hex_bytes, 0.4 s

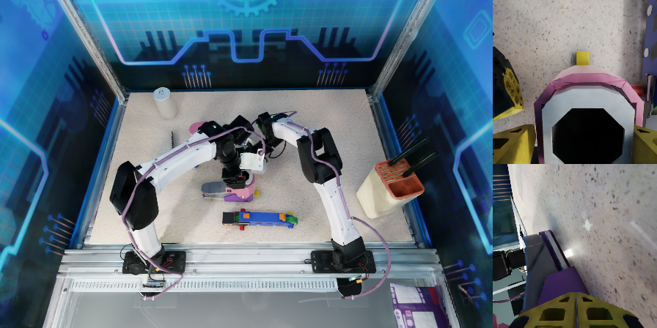R -35 907 504, -76 50 -42, 46 86 21, 0. L -28 806 415, 27 96 -1, -4 1 -100, 61. Camera 951, -1 87 49, 100 2 0

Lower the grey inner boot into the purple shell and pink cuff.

804804800800800800FFF7FC80580B800800800597
